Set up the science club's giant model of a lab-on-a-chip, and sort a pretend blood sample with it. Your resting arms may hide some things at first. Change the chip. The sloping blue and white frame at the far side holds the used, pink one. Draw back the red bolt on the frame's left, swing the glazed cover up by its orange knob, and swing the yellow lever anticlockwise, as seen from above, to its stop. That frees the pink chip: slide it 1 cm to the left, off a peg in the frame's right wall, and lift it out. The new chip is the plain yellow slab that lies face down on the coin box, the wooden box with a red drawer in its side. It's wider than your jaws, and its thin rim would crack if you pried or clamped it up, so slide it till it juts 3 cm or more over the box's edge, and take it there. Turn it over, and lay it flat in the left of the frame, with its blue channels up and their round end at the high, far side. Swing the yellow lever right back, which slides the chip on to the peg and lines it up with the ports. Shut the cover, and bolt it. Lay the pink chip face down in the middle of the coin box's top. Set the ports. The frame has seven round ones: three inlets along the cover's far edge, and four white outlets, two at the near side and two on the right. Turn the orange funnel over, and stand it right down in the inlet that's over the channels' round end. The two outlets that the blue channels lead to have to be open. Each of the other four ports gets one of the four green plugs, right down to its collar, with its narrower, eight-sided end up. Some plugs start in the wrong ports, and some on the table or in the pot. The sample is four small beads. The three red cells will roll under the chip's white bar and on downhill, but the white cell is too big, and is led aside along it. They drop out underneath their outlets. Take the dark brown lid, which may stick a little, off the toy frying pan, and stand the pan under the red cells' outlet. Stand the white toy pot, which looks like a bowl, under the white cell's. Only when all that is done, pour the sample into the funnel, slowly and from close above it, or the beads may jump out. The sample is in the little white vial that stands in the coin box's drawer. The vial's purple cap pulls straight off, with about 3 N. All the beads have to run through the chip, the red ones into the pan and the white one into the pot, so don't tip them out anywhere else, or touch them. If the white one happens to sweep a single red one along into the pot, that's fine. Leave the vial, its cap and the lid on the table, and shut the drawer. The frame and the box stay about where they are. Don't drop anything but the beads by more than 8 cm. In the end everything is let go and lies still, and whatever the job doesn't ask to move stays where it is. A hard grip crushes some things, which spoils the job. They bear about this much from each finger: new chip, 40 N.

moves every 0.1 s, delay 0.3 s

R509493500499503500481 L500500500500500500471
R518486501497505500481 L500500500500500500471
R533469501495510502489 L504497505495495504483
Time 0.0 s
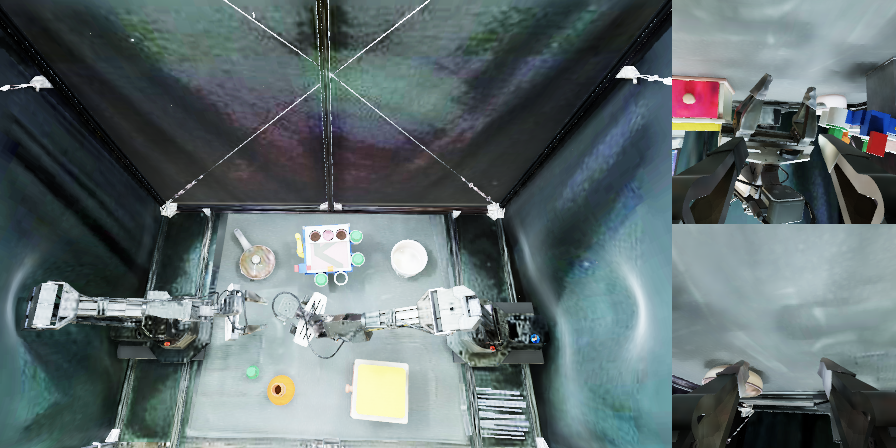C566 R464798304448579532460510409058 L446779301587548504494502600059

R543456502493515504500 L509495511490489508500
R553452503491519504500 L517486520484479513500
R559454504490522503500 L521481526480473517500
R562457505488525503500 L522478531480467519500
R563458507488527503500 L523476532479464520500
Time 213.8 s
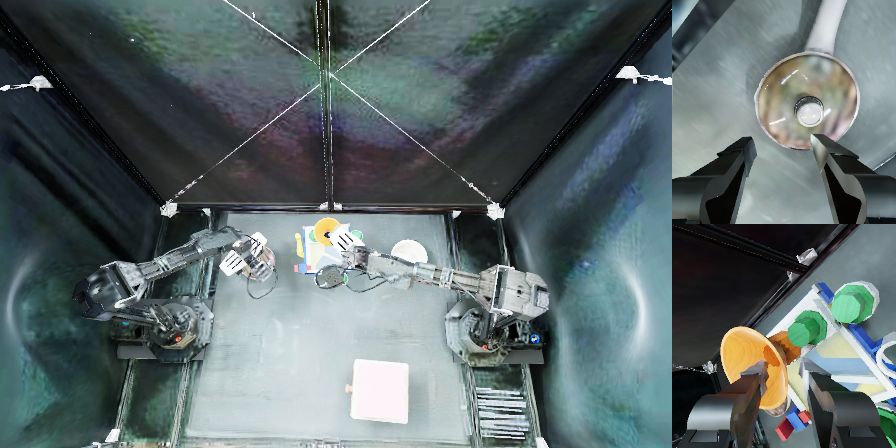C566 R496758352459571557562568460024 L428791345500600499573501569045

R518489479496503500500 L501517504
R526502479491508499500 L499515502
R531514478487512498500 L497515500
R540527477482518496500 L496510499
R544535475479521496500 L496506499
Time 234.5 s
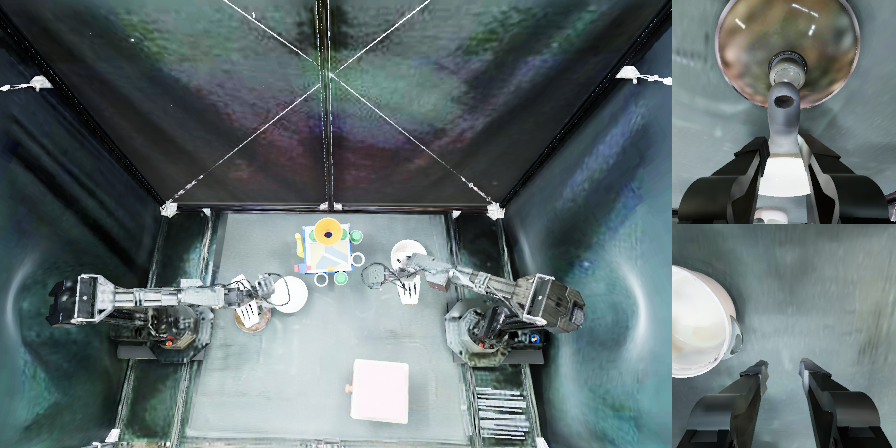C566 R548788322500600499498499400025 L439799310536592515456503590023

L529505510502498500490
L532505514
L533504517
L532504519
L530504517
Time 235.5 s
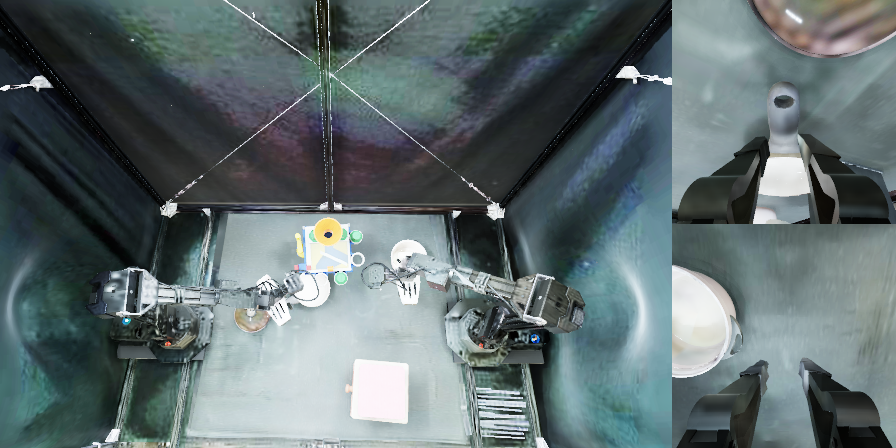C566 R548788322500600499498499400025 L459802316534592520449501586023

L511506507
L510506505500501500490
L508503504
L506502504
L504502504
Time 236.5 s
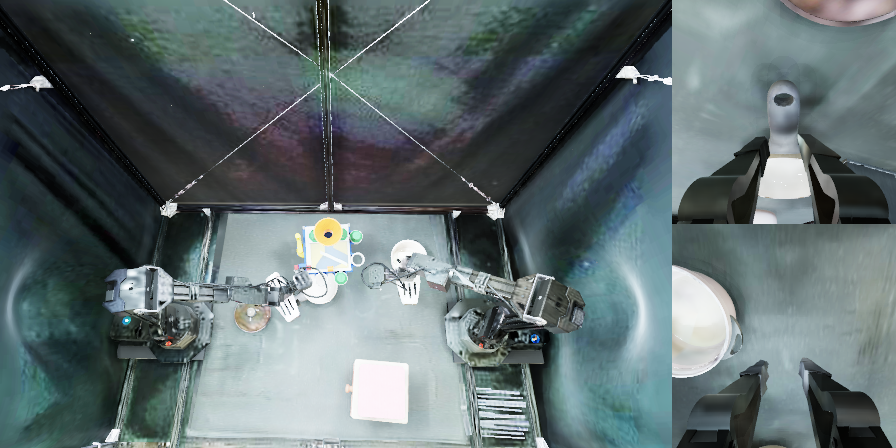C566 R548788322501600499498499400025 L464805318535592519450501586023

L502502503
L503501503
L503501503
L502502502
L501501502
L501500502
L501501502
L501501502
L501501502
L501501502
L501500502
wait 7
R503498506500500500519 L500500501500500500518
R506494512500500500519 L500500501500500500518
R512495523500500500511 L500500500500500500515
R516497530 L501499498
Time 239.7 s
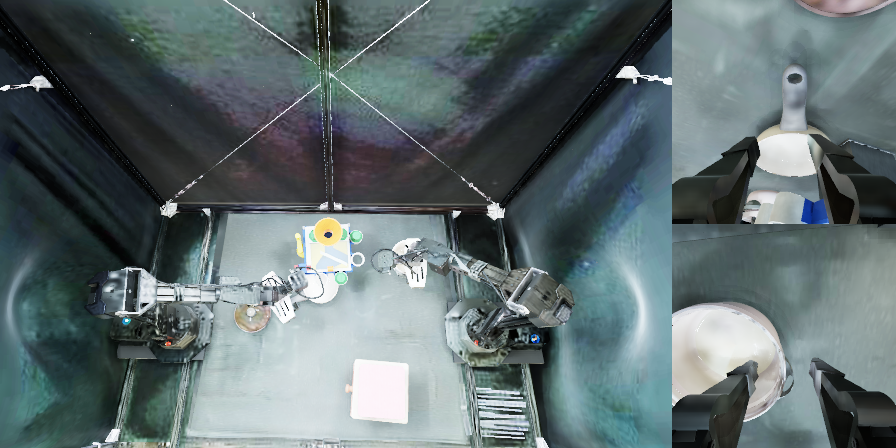C566 R555799336500600499499499400043 L465795312544589514456507590039

R502509498 L536488429498519472500
R502505498 L534493431500517475500
R502503498 L521499453501510484500
R502502499 L522502453504507484500
R502502499 L528504448506506481500
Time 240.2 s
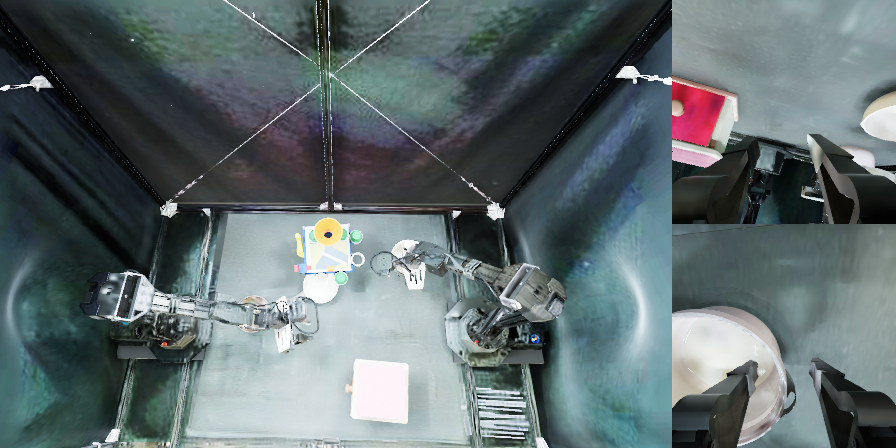C566 R555804336500600500499500400043 L481788284576564492493521597039

R502502499 L533505437509507478500
R502502499 L532505436510505478500
R502502499 L524509451509502482500
R502502499 L517511463508501486500
R501501499 L509511479504500492500
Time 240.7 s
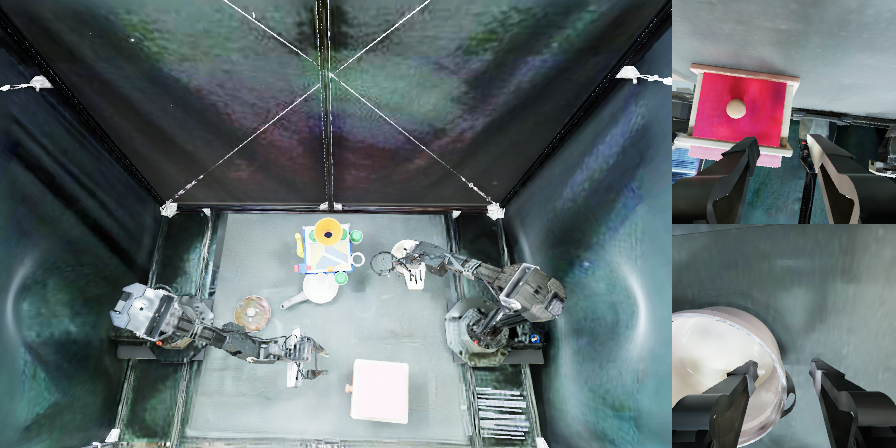C566 R556804336500600499499499400043 L493791262590542489507509599040

R501501499 L504508490502500496500
R501501499 L500503495
L499499495
L499496496
L499496495
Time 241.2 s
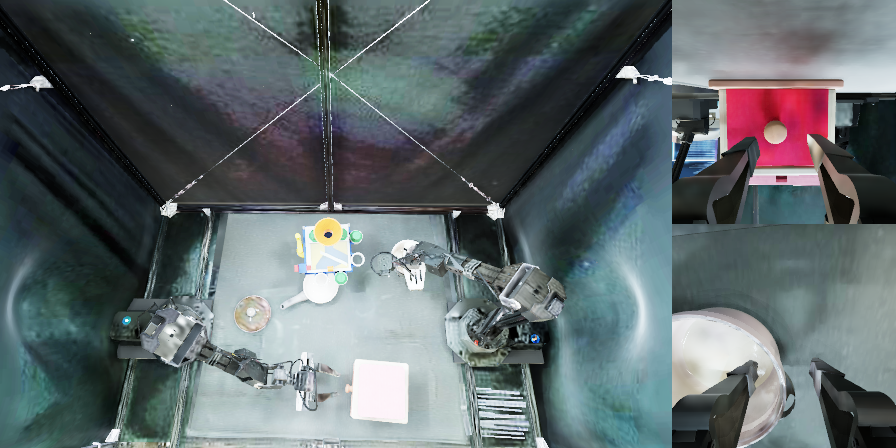C566 R556804336500600499499499400043 L498797254594533492508500600040

L499496495
L499496496
L499496496
L499496496
L499496496
L498495495
L499496496
L499496496
L499496497
L500496497
L499497498
L499497498
L499497498
L500496497
L500496498
L499497498
L499497498
L499497498
L500496498
L499497499
L500497499
R501500499500500499460 L500497499
R500500499500499499460 L500497499
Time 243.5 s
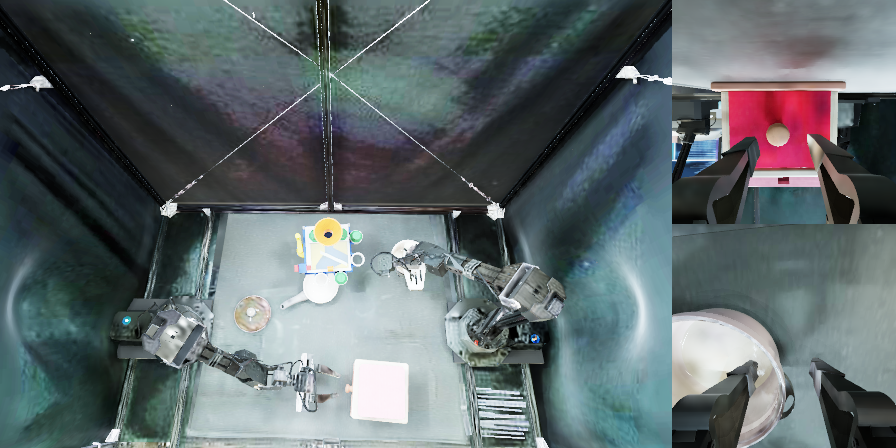C566 R556804335500600499499499400043 L498797253594533492509500600040

R499500500501500500470 L500497499
R499500500501500500490 L500497499
R499500500500500500491 L500496499
R499500499500500500491 L500497499
R499500499500499500491 L500497499
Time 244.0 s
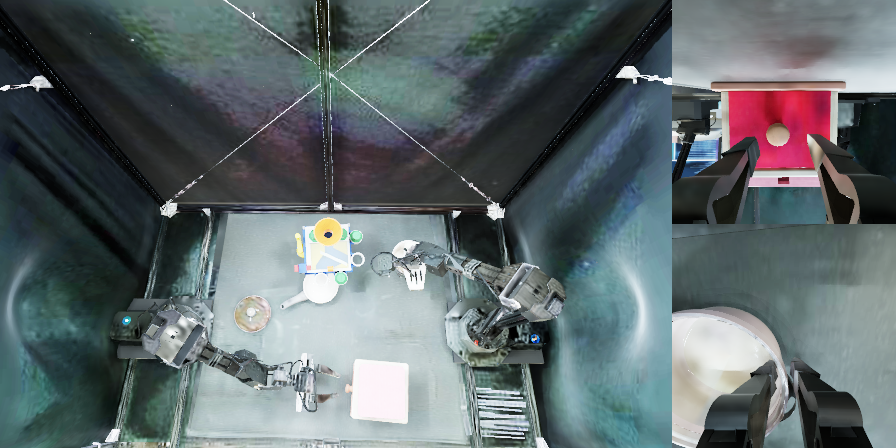C566 R556804336501600499499499400009 L498797253594533492509500600040

R499496499 L500497499
R499493499 L500497499
R498486498500498500491 L500497499
R496482498501497501491 L500497499
R490481492501490502491 L500497499
R485484486501483502491 L500497499
R477489473501472502491 L500497500
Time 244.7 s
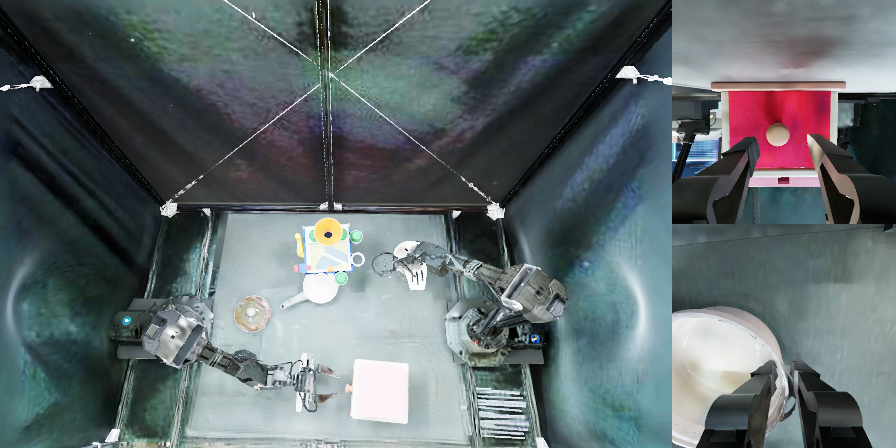C566 R558802334503600498499498400009 L498797253594533492509500600040

R472493464501465502491 L500497500
R470497459501461502491
R471499458501460501491
R472501470501468501491
R473502482500475501491
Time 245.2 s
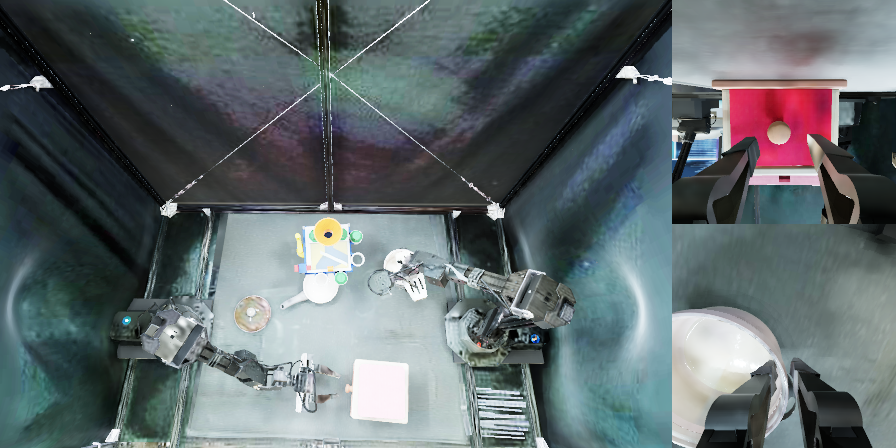C566 R550799323502600498539498408009 L498797253594532491509501600040

R472503501500486502491
R472503512501493502491
R474504517501498502491
R476504518
R481504516
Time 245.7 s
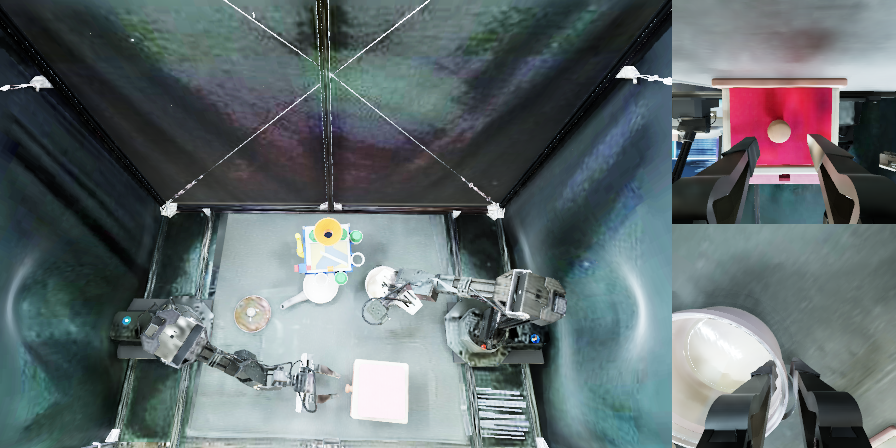C566 R541801316503600499567497426009 L498796253594532491509501600040

R484504513
R488503509
R489501507
R492500505
R494499504
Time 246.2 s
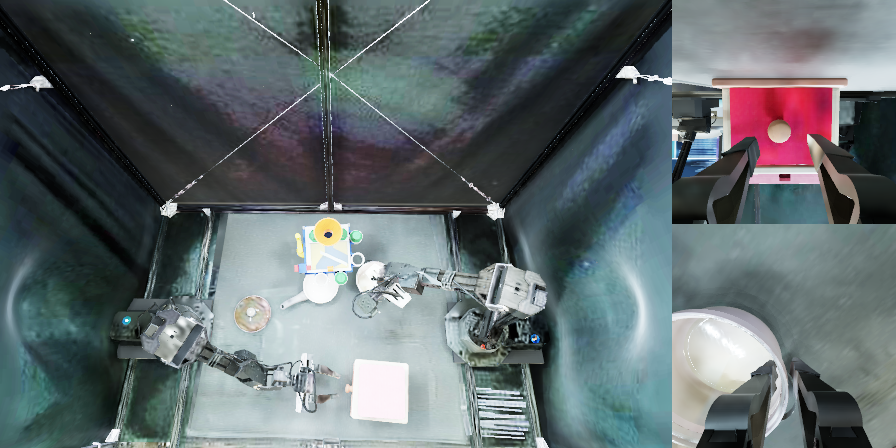C566 R535804322503600499567497426009 L498796253594532491509501600040

R495499503
R495499503
R496499503
R496499503
R496499503
R496499503
R495499503
R495499503
R495499503500500501514
R495499503501499501513
R496499503501499501510
R495497502
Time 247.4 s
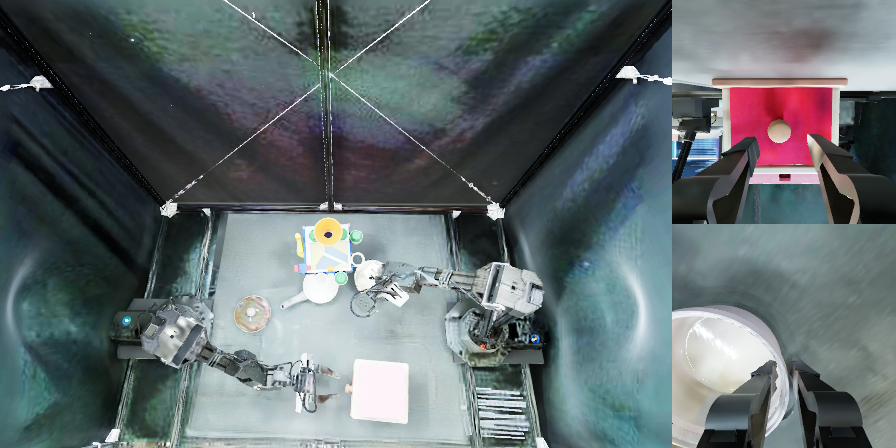C566 R534804322502600499568497426010 L498796253594532491509501600040

R496497501
R495497502
R495495503506500505500
R496493504512500509500
R495489503518500516500
R493486501523498520500
R490487501520497518500
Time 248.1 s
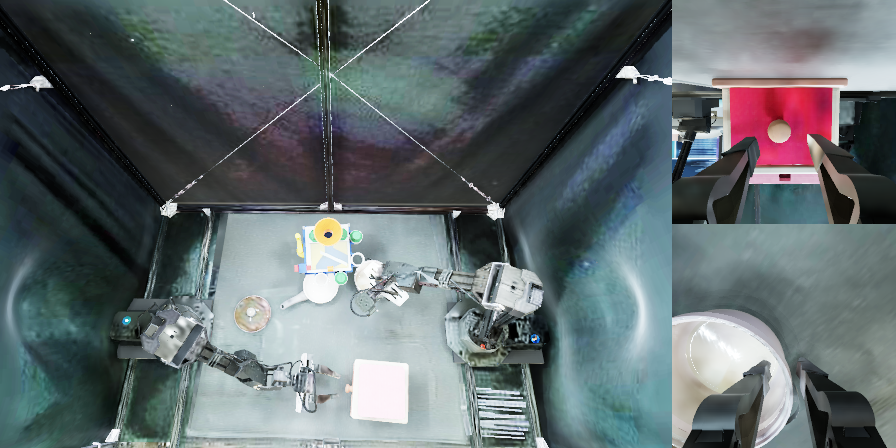C566 R534804324499600505566504425020 L498796253594532491509501600040

R487489501515495515500
R486493505509496509500
R485495509504497505500
R485497509502498502500
R482497512
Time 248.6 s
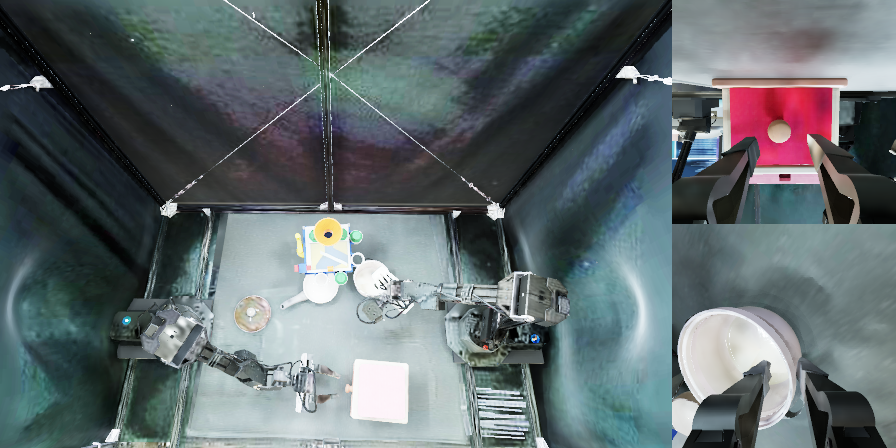C566 R531800326477593529562537431020 L498796253594532491509501600040

R481496513
R481496514
R481496514
R480495514
R480495513
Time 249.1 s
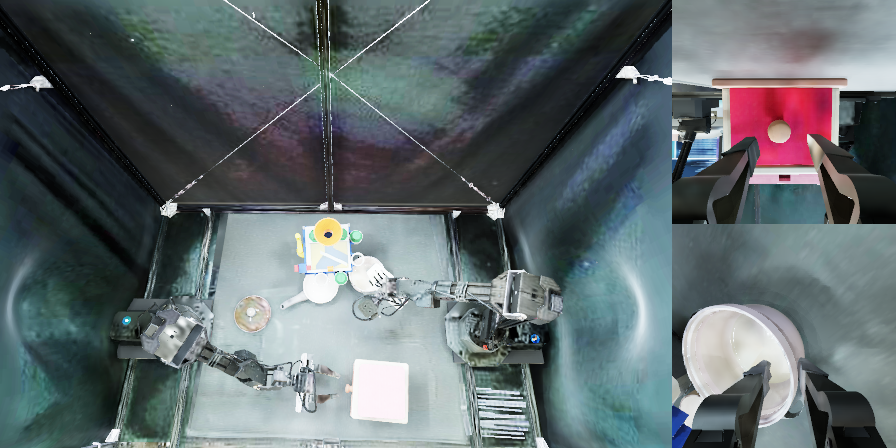C566 R527801330477593530564538433020 L498796253594532491509501600040

R481495513
R484495511
R486495509
R490495507
R492495504
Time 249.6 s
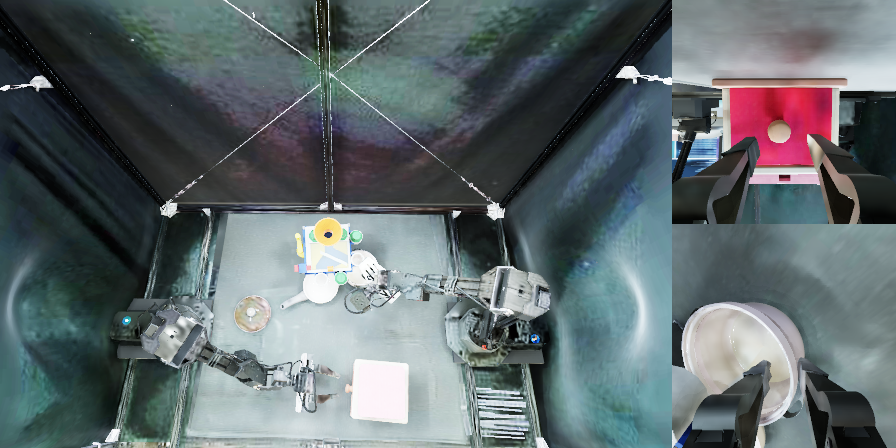C566 R521801334477593530564538433020 L498796253594532491509501600040

R493495502
R494495502
R494495502
R494495502
R494495502
R493495502
R495496502
R497497501
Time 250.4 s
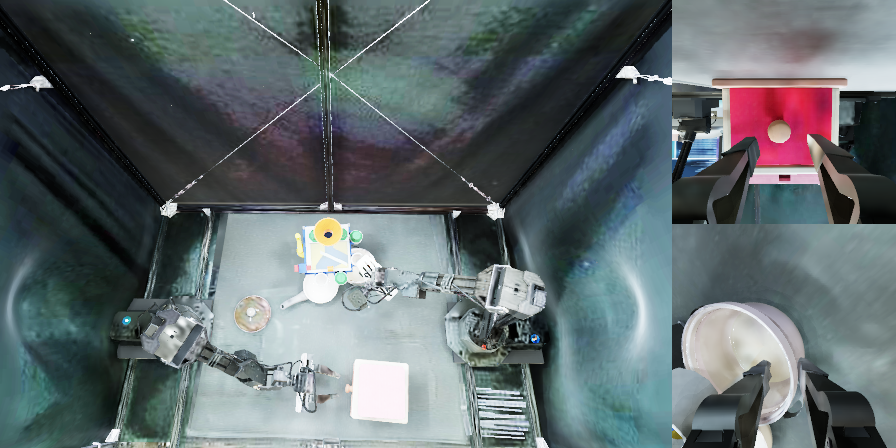C566 R520801336476592530563538433020 L498796253594532491509501600040

R497498501
R498498501
R497498501
R497498501
R498498501
R498499501
R498498501
R498499501
R498499501
R498498501
R498498501
R498498500
R498498501
R498499500
R498498501
R500494499 L502501500
R501490497 L504501499
R503483494 L508502499
R505478491 L512502498
R508473487499501501500 L515506499
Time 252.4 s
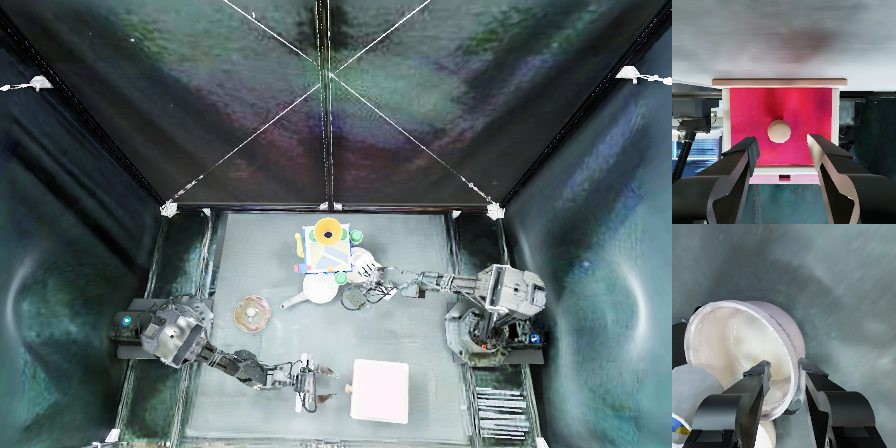C566 R520800336476592530563538432020 L498796253594532491509501600040

R511473483498502501500 L516508500
R516471477496506500500 L515508501
R521471473494509499500 L515507500
R528470466491514497500 L513507501
R532468462490518497500 L511506502
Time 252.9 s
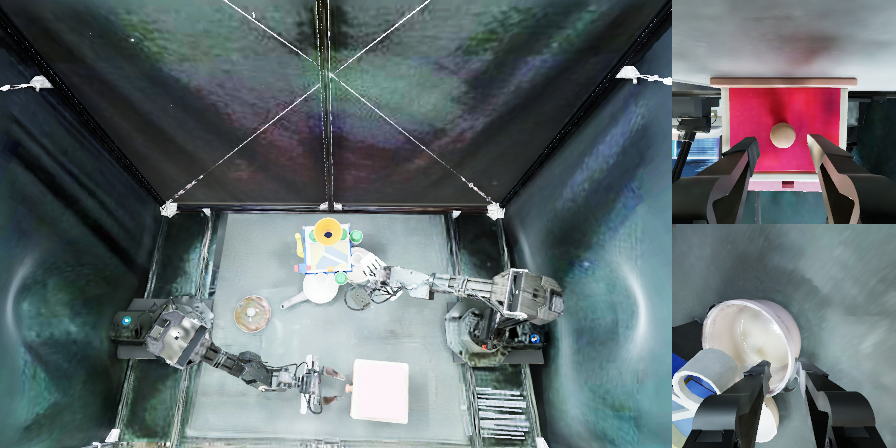C566 R524789332477593530560538429020 L502797251594532491509501600040

R536465457488521497500 L507505502
R537461456488522497500 L505505502
R539459455487522496500 L503505501
R538459454487522496500 L503504501
R537462456487521496500 L503504501
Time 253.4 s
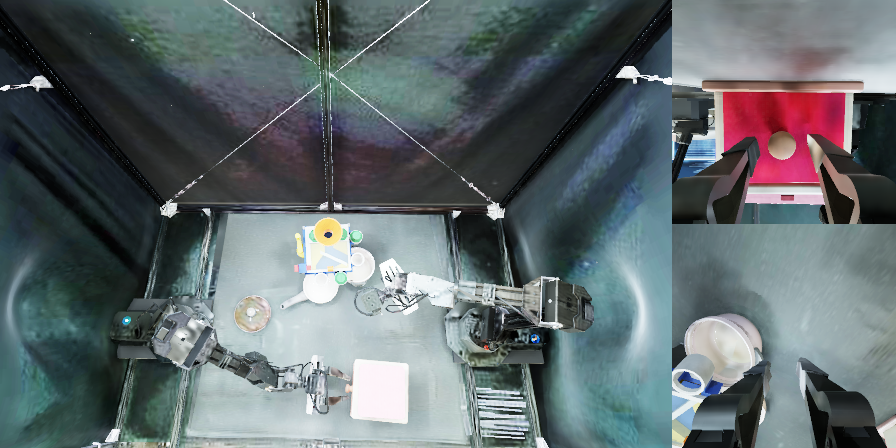C566 R539775316489597520537523410020 L505798251594532491509502600040

R536464458488520496500 L503503501
R530470466490516497500 L503503501
R524475472492512497500 L503503501
R513486484495507498500 L503502501
R504493492498502499500 L502502502
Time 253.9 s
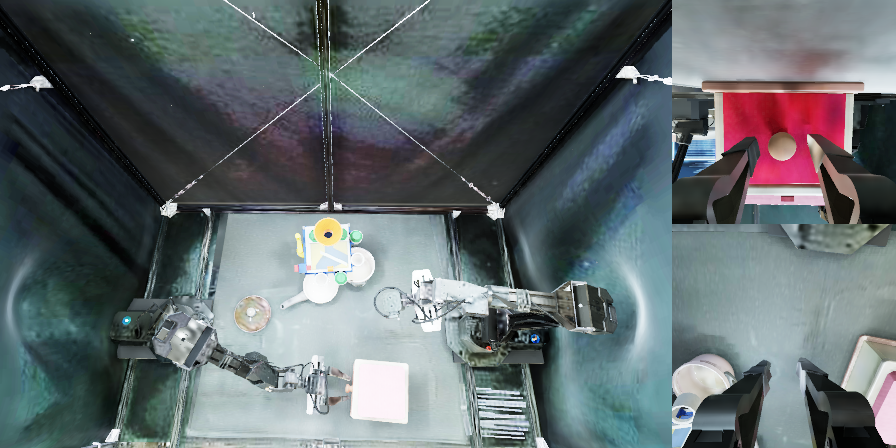C566 R555760299499600504504504400020 L505798251594532491509501600040

R499498497
R498499497
R498499498
R498499498
R498499498
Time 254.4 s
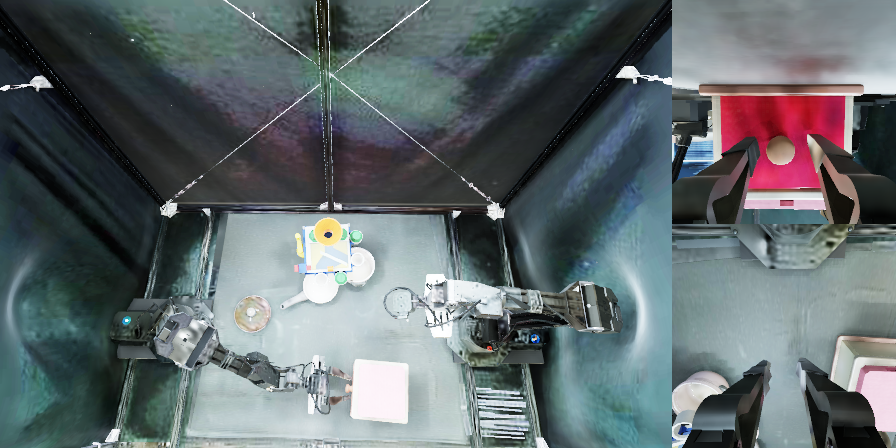C566 R559756295501600501498501400020 L506799252594532491509501600040

R498499498
R498499498
R498499498
R498499498
R498499498
R498499498
R498499499
R499500500
hold
L500499500500500500472
L500499500500500500472
L500500500500500500483
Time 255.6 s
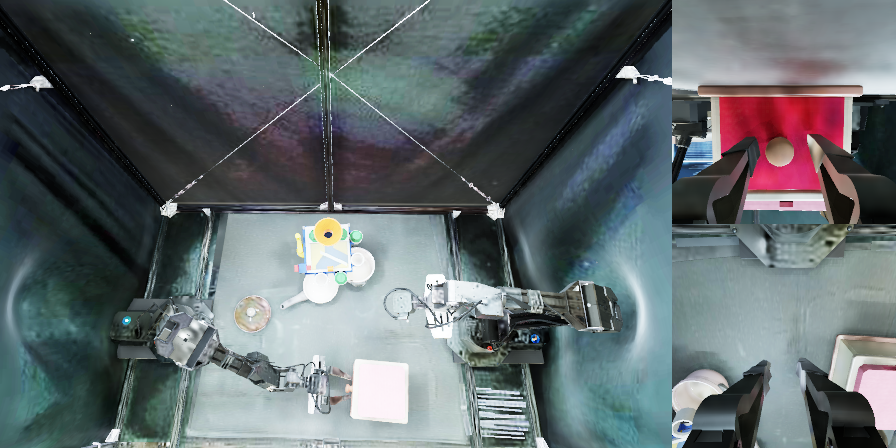C566 R558756295500600501499501400020 L506799252594532491509501600040

L500501501499499500492
L500500501500500500492
L500500501500500500492
L496500501
L493501502
L488501503
L483501503
L478500503
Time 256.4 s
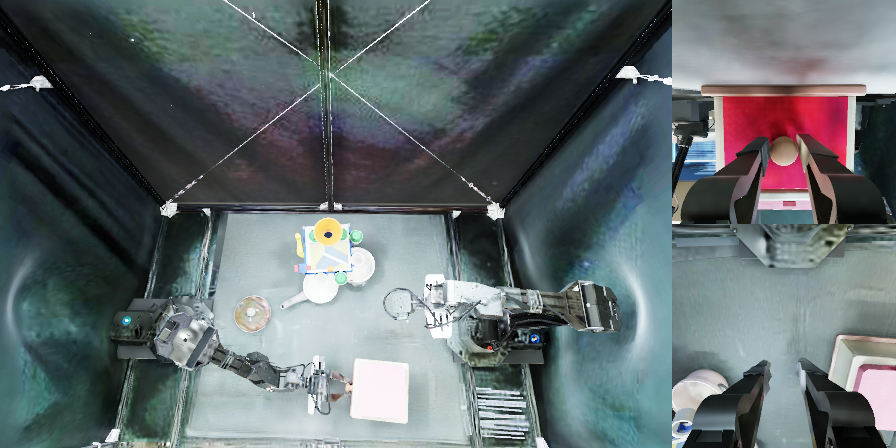C566 R558756295501600501499501400020 L506799251594532491510501600021

L474500504
L472500504
L472500504
L472500503
L472500504
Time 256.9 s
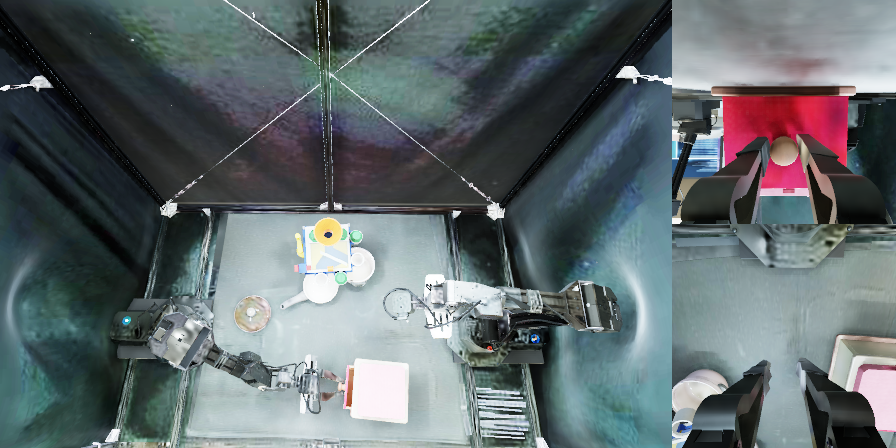C566 R558756295501600501499501400020 L498799252595531491510500600021

L471500503
L471500504
L474501504
L477500503
L480501503
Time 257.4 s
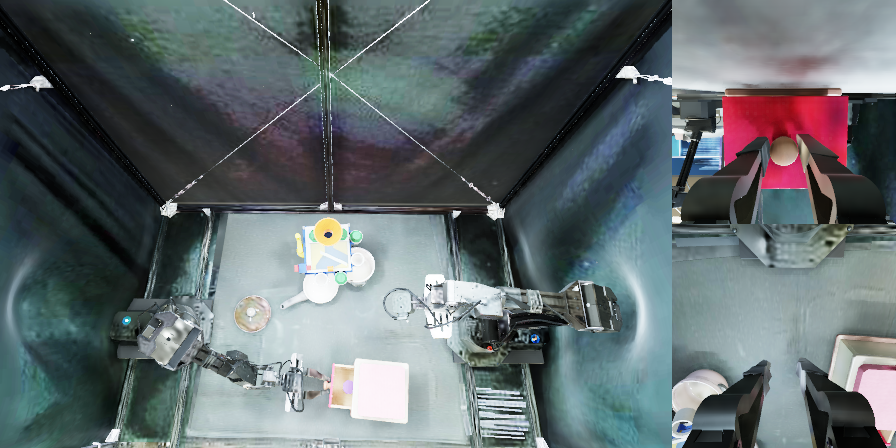C566 R558756295501600501499501400020 L488799253595531491510500600021

L483500503
L487501502
L492500502
L494501502
L494501502
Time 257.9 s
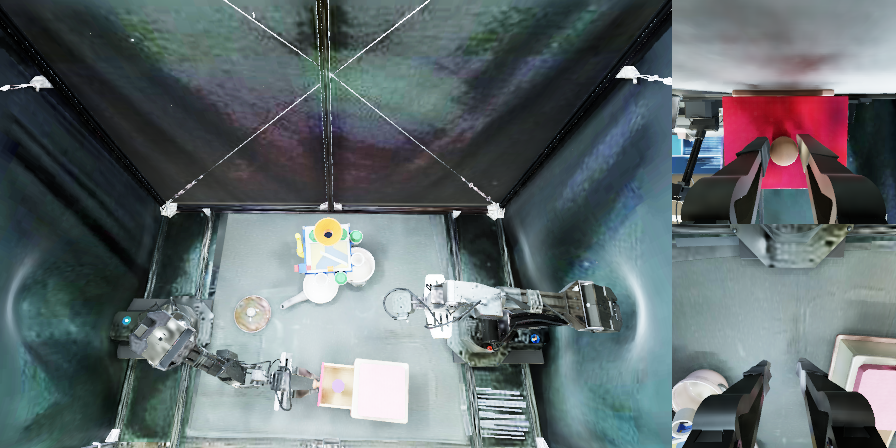C566 R558756295501600501499501400020 L482799254595531491510500600021

L494500502
L495500502
L495500501
L495501501
L495501501
L495501502
L495500502
L495501501
L495500501
L495501501
L495500501
L495500501
L495501501
L495501502
L495501501
L495500501
L495501501
L495501501
L495501502
L495500502
L495500501
R492495494500490501526 L496500501
R484490488500480500526 L497500500
R471488479500465501515 L498500500
R462488472500454501500 L499500500
R456495466500446501500
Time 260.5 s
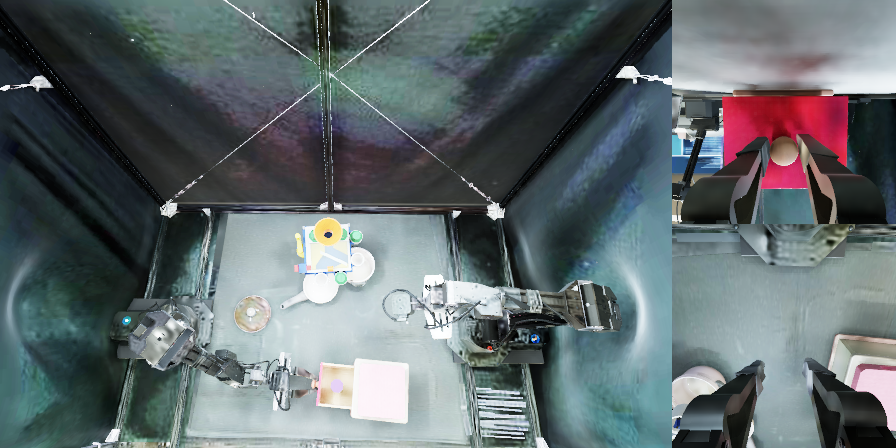C566 R556754293500600501509501400044 L482799254595531491510500600021

R452501462501443501500
R451509461501442501500
R450513461501441502500
R451516461501441502500
R451516462501442502500
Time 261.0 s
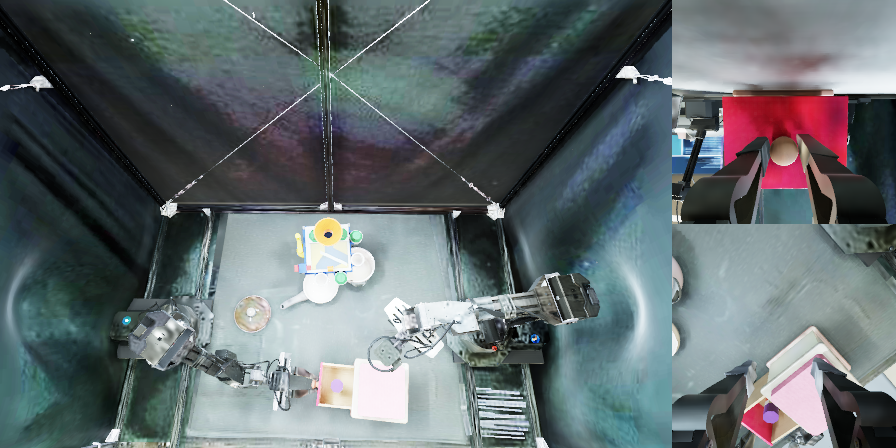C566 R537754280499600501580501439045 L482799254594531491510500600021

R451519462501443501500
R452523462501444501500
R457531465501448500500
R461537468501452500500
R469536474500463500500
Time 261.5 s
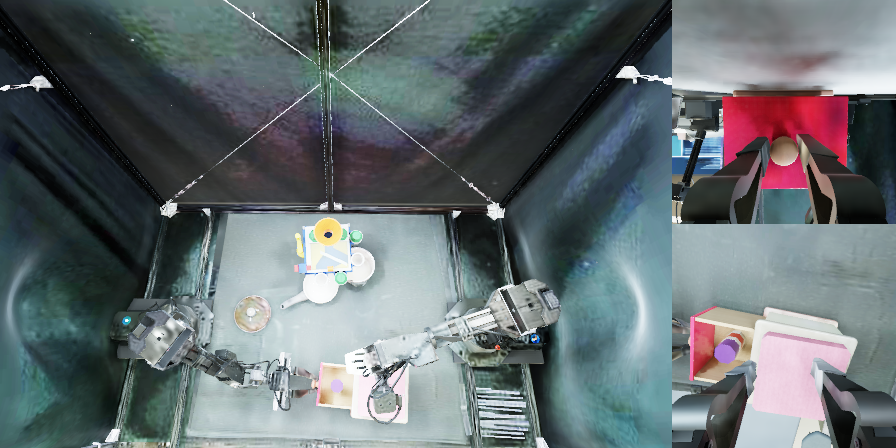C566 R515763263499600501596501528045 L482799254594532491509500600021

R476532481500472500500
R487517489500485500500
R495504495500494500500
R500496498
R501494499
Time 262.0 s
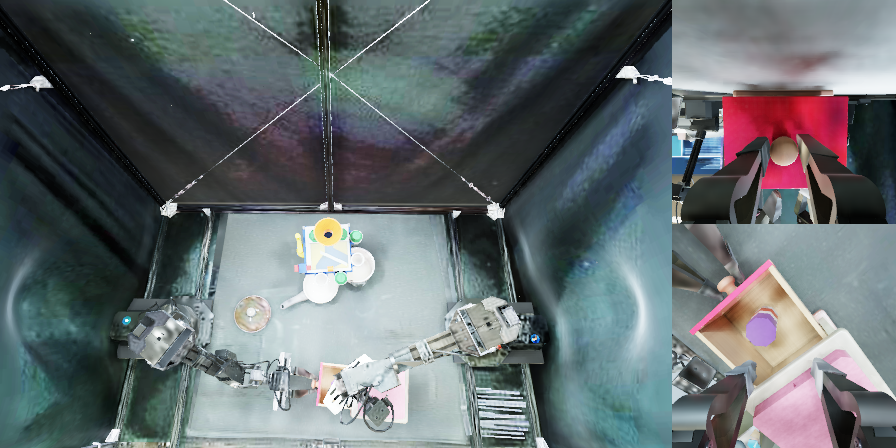C566 R502780253501600501567499574045 L482799254594532491509500600021

R501494499
R502494499
R502494499
R502494499
R502494499
R502494499
R501494500
R502493500
R502494499
R502494499
R501494500
R502494499
R502494499
R501494500
R502495500
R501493500
R502494499
R502493499
R502494500
R501493500
R501493500
R498494500499489501500
R494496500499478501500
R490498500499471501500
R486500500499469501500
R487504502500477501500
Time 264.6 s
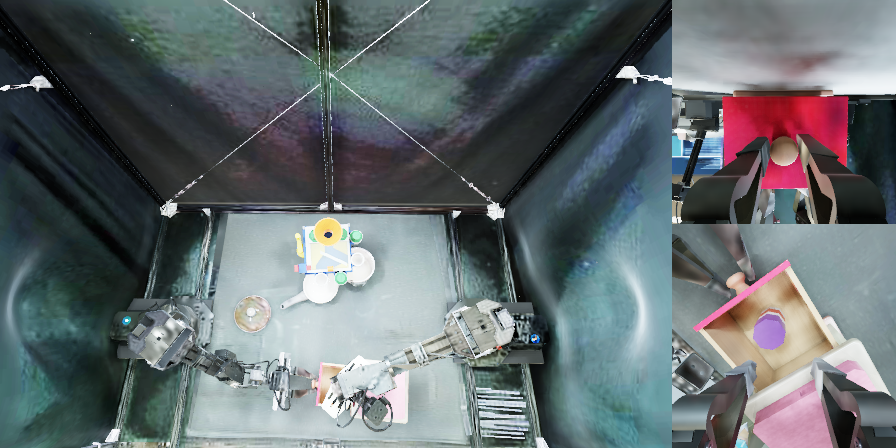C566 R500780252501600501556499583045 L481799254594532491510500600021

R489507504500486501500
R493510504499494501500
R496512504
R499514504
R502516504
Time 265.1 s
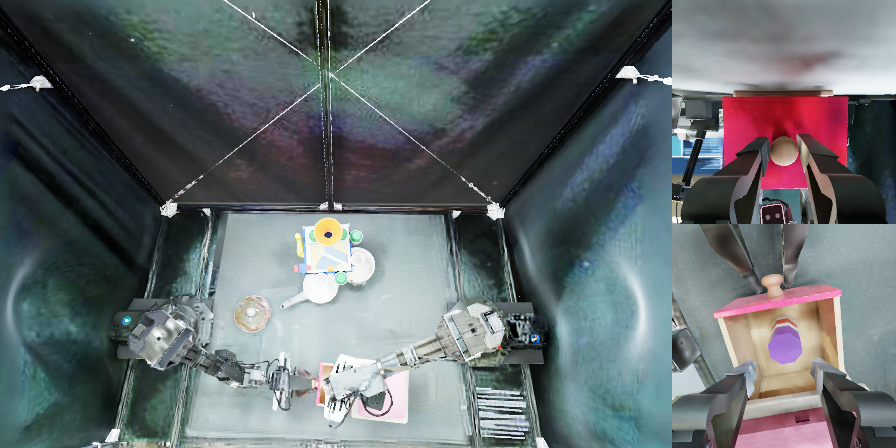C566 R496785251500600501526499597045 L481799254594532491510500600021

R503513504
R503510505
R504505505
R503500505
R503498504
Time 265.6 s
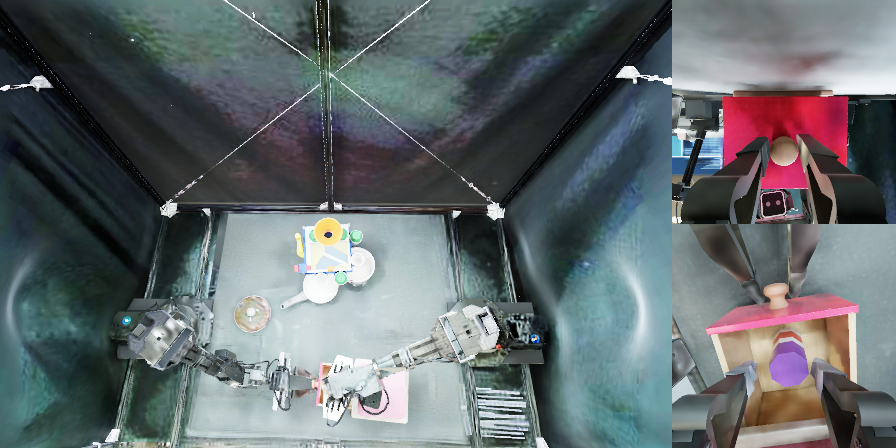C566 R495792251499600500526500597045 L481799254594532491510500600021

R503498504
R503498504
R503498504
R503497505
R503497505
R503497505
R503497505
R503497505
R502496503
R501495502
R501495500
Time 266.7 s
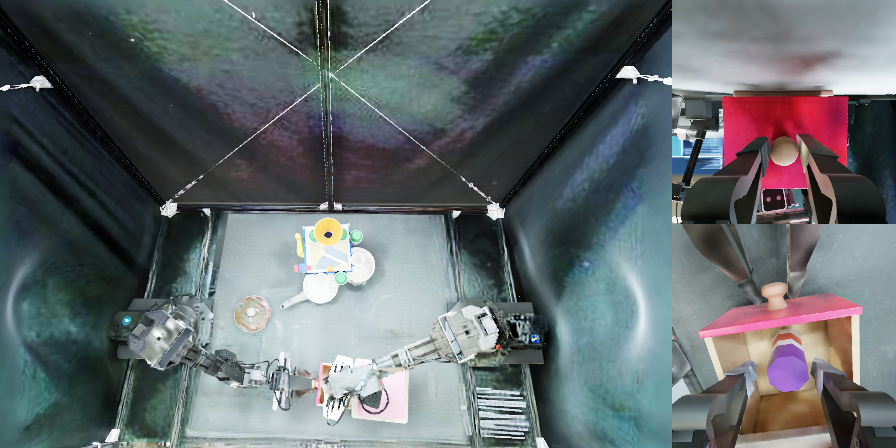C566 R495793252500600500526500597045 L481799254594532491510500600021

R501495500
R501495501
R501495500
R501494500
R501495500
R501494500
R501495500
R500495500
R500495500
R500496500
R500496500
R500497500
